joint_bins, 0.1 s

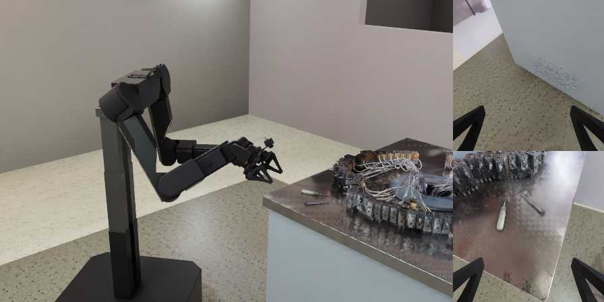R joints -37 16 33 -91 -9 -45 67, 700 -211 76, 81 -22 -54, -26 -97 0, 99. L joints 6 -9 0 86 1 0 -35, 608 269 -121, 84 8 -54, 1 -99 -14, 99. Torso joints 60. Base. Camera 846 -1913 792, -18 92 -34, 98 19 0

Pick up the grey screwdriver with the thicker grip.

128 128 128 128 128 128 128 253 128 128 128 128 128 128 128 253 128 132 128 128
